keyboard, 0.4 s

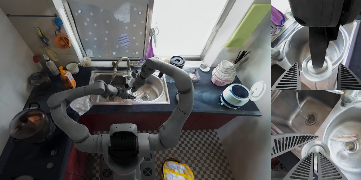R 5 1026 699, -30 95 6, 78 21 59, 10. L -5 1032 691, 49 74 47, 48 22 -85, 104. Camera 1329, 2 82 57, 100 -2 0

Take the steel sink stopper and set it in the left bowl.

R> x7 L> d5 f4 w5 x1
